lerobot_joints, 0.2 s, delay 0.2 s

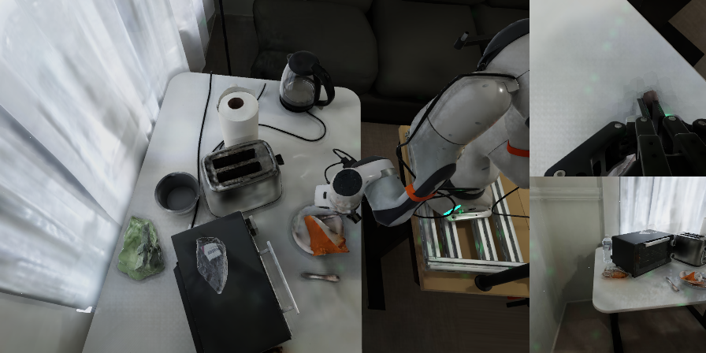R joints 29 14 -13 -152 -7 152 -19, 345 76 23, -20 -17 -97, -66 75 0, 7. Camera 597 503 1099, 2 -45 -89, -100 -7 1
{"j1.pos": 29.3, "j2.pos": 14.2, "j3.pos": -13.4, "j4.pos": -152.0, "j5.pos": -7.0, "j6.pos": 152.0, "j7.pos": -19.3, "grip.pos": 8}

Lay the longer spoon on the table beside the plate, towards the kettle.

{"j1.pos": 29.6, "j2.pos": 7.5, "j3.pos": -15.0, "j4.pos": -155.5, "j5.pos": -9.6, "j6.pos": 148.7, "j7.pos": -18.3, "grip.pos": 0}
